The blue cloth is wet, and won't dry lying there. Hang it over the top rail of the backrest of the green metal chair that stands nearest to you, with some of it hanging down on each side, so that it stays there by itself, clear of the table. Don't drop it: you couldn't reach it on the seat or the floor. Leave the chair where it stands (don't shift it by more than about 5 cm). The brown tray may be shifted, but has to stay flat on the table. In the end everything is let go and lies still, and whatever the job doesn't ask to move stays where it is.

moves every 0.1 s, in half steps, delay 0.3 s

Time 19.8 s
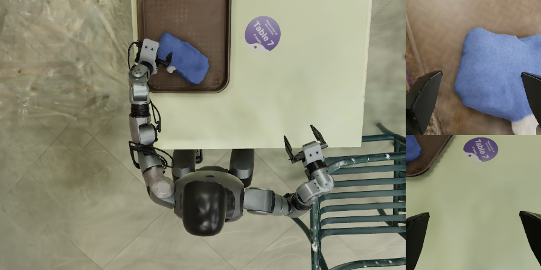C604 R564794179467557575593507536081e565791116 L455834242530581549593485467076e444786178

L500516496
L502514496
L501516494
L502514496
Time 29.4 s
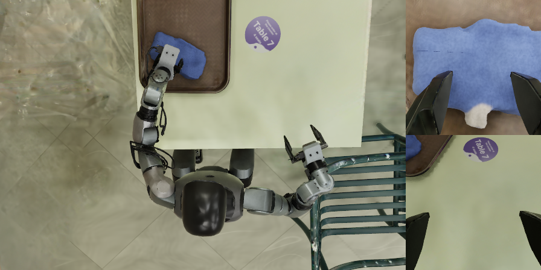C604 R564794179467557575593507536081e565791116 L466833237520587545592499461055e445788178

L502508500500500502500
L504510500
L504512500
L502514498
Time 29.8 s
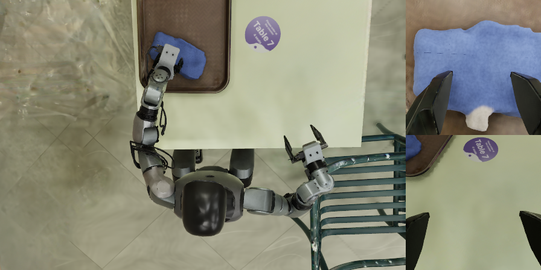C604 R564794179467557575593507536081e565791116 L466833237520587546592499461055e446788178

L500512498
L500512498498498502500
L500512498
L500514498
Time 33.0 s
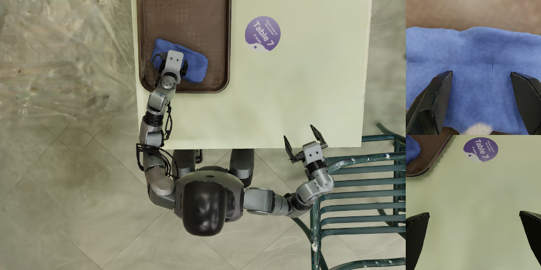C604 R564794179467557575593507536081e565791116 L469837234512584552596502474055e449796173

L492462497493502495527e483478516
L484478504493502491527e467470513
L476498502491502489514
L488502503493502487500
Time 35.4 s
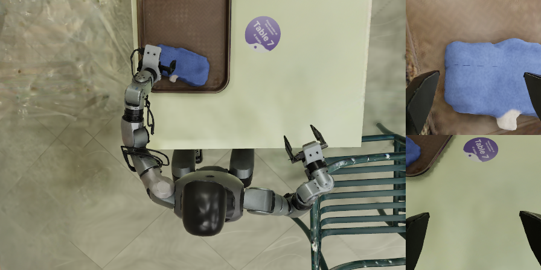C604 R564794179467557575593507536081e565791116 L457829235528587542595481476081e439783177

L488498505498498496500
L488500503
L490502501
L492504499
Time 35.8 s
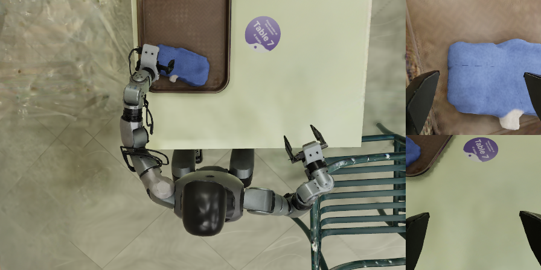C604 R564794179467557575593507536081e565791116 L456829235529586542595480476081e438782177

L494502501
L494502501
L494500501
hold
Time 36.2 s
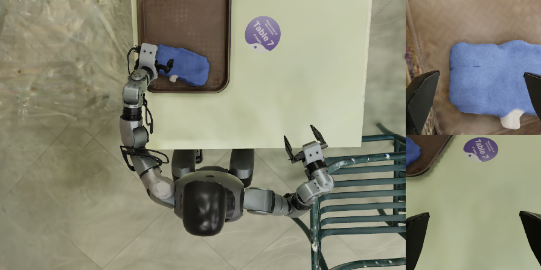C604 R564794179467557575593507536081e565791116 L456829236530586541595479477081e439781177

hold
hold
hold
L500502500
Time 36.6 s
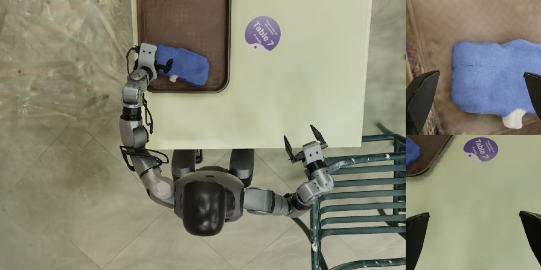C604 R564794179467557575593507536081e565791116 L455829236529586541595479477081e438781177

L500504498
L498506498
L498510496
L498510496
L497510494
L498510496
L498510496498502500500
L498510496
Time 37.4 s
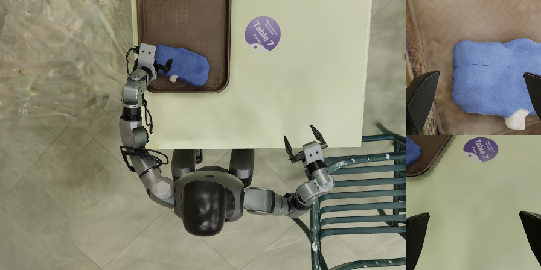C604 R564794179467557575593507536081e565791116 L454830235529586541595479477081e438781177

L495512494
L498506496
L497510494498500500495
L497512494498500500495
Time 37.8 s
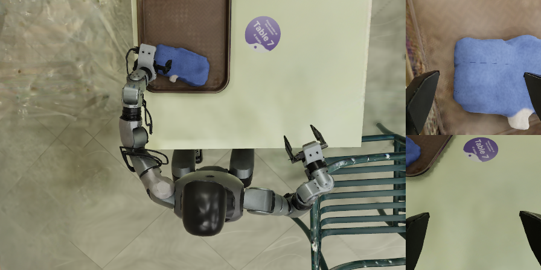C604 R564794179467557575593507536081e565791116 L454831235529586541595479476081e438782177

L500512496
L497512494
L497514494
L497514494
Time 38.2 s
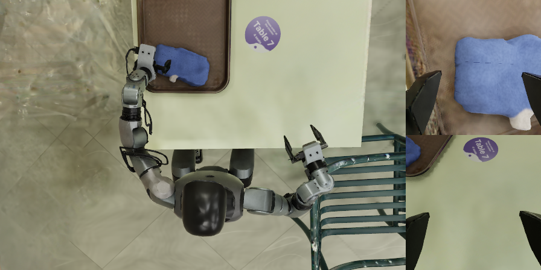C604 R564794179467557575593507536081e565791116 L454832235529586541595479476077e438782177

L497512494
L497514494496502500500
L497512494
L498510496
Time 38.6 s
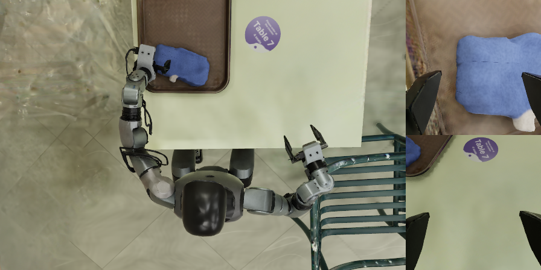C604 R564794179467557575593507536081e565791116 L453833235529586541595479477077e438782176

L502510496
L502512496
L502514496
L502514496
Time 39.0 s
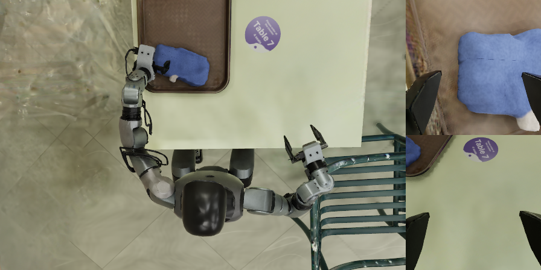C604 R564794179467557575593507536081e565791116 L453834234529587540595479476077e438783176

L502516496
L504514496
L501514494
L501514494
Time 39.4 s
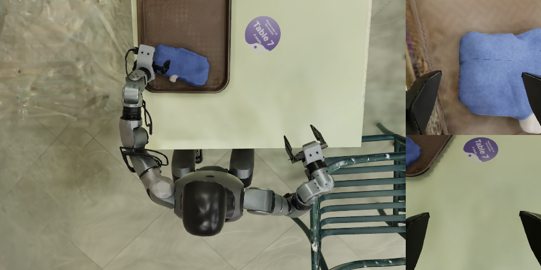C604 R564794179467557575593507536081e565791116 L453835234529587540595479476077e438783176

L502514496
L502514496
L502516496
L504512498
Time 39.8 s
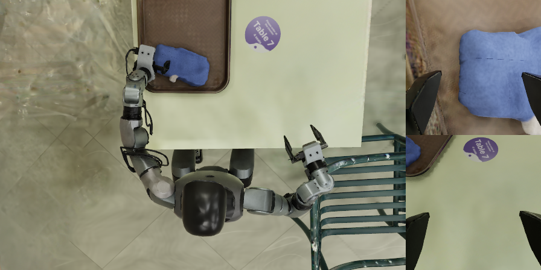C604 R564794179467557575593507536081e565791116 L453836234529587540595479476077e438783176

L503514494
L501512494
L504514496
L504514496
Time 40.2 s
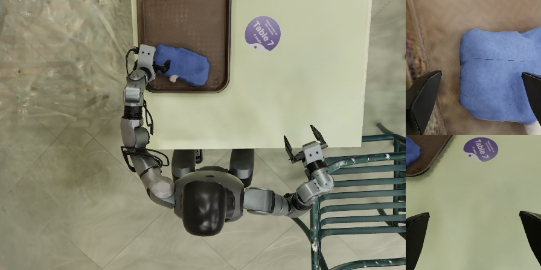C604 R564794179467557575593507536081e565791116 L453838234529587540595479476077e439784176

L502516496
L501514494
L501514494
L501514494
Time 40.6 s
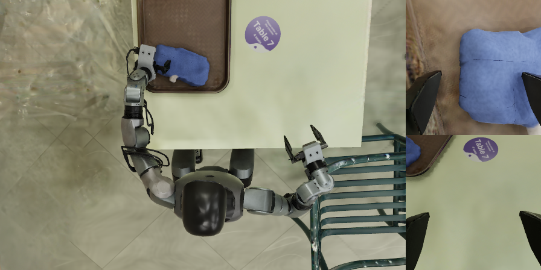C604 R564794179467557575593507536081e565791116 L453839235530587540595479476077e439784176

L501516494
L501518494
L499520492
L500500500500500500500
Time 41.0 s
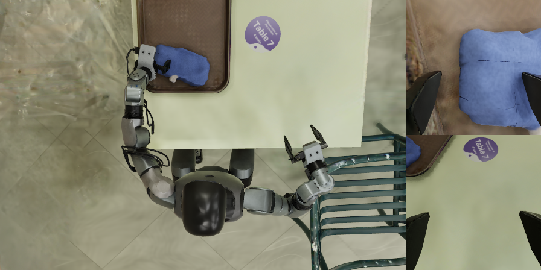C604 R564794179467557575593507536081e565791116 L453839235530586541595479476077e439784176

L500500500
hold
L500504498
L500508496
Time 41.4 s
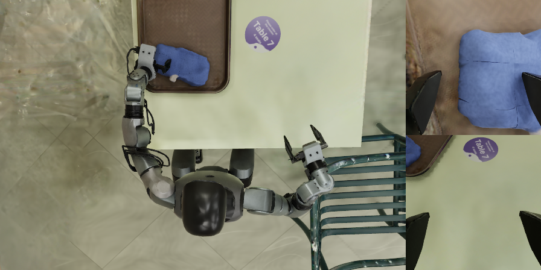C604 R564794179467557575593507536081e565791116 L453839235531586541594478475077e440784177

L500510496
L500512496
L497514494
L497516492
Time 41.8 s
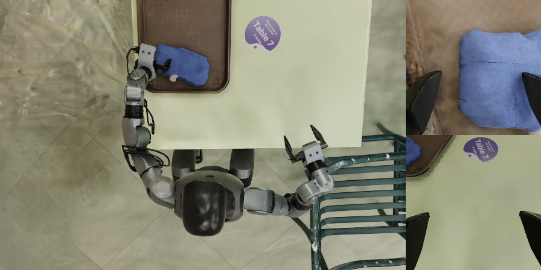C604 R564794179467557575593507536081e565791116 L453839235531586541594478476077e440784177

L497516492
L497518490
L497520490
L497522488
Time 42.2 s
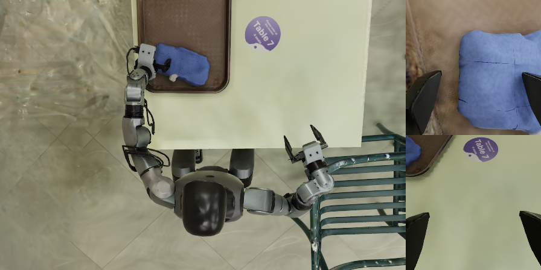C604 R564794179467557575593507536081e565791116 L453840236531585542594478475077e440785177

L495524486
L495526486
L494528484494500503500
L494528482492500503500
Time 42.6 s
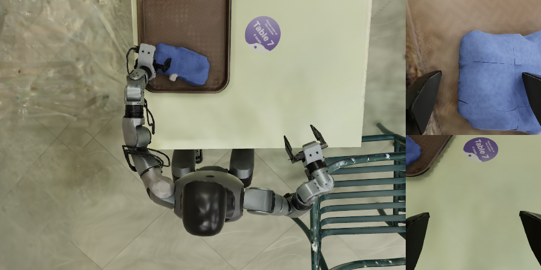C604 R564794179467557575593507536081e565791116 L453840236532584543594477475077e440785177

L496526482492500503500
L496526480490500505500
L496526480490500505500
L496526480490500505500
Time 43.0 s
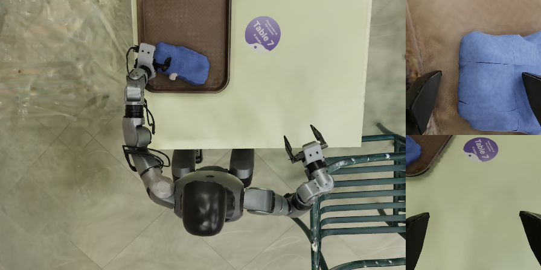C604 R564794179467557575593507536081e565791116 L453840237533583545594477474077e440785177

L496526480492498505500
L496526480492498503500
L496526478490498503500
L494526478490498503500
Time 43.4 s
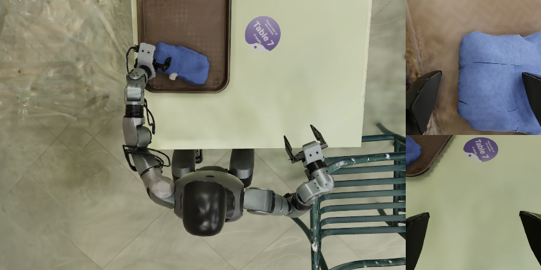C604 R564794179467557575593507536081e565791116 L453840237533583545594477474077e440785177

L494526478490498503500
L496528480490498503460
L494530478490498503460
L486530479491496509460
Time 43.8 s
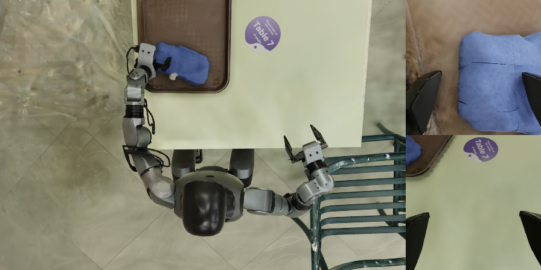C604 R564794179467557575593507536081e565791116 L453840237533583545594477474077e440785176

L490532475488498505460
L489532473486498505460
L489532473486498505460
L489530473486498505490
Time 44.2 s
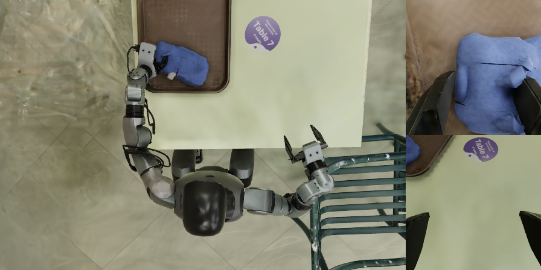C604 R564794179467557575593507536081e565791116 L454839238533582546594477473051e440785177

L490530475488498505490
L490530475488498505490
L489530473488500505490
L489530473488498505490
L489532473486498505490
L489488473486498505490
L489444473486498505490
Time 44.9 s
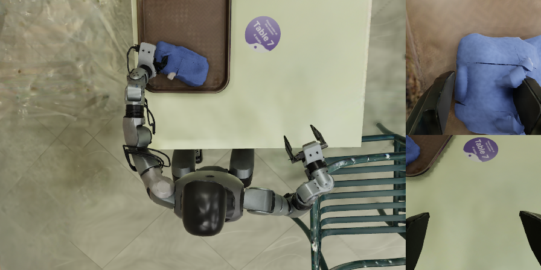C604 R564794179467557575593507536081e565791116 L454839238534582546593477473051e440785176

L508402475494508505490
L535374489506520497490
L549368487512532499490
L555372483514538501490
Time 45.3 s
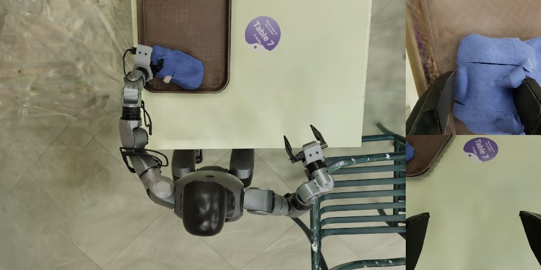C604 R564794179467557575593507536081e565791116 L450832235528586542595481476051e437781176

L564378480516542500490
L570384477514542501490
L548434479506528501490
L523478486500514500490
